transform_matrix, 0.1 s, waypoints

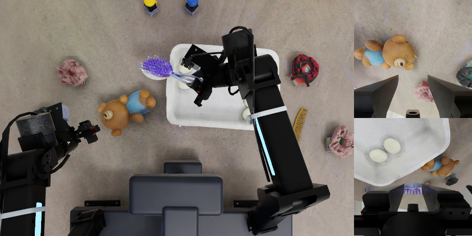R 428 -39 201, 5 58 -81, -83 48 29, 35. L 280 277 172, 27 -11 -96, -32 93 -20, 52. Camera 304 16 853, 2 -1 -100, 1 -100 2
right matrix: -0.560 -0.827 0.050 0.428 -0.656 0.479 0.583 -0.039 -0.507 0.293 -0.811 0.201; gripper: 0.035
left matrix: -0.911 -0.315 0.268 0.280 -0.354 0.928 -0.112 0.277 -0.213 -0.197 -0.957 0.172; gripper: 0.052

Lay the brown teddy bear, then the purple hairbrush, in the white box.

right matrix: -0.433 -0.900 0.053 0.438 -0.704 0.374 0.604 -0.075 -0.564 0.224 -0.795 0.207; gripper: 0.000
left matrix: -0.911 -0.338 0.236 0.269 -0.368 0.924 -0.100 0.266 -0.185 -0.178 -0.967 0.173
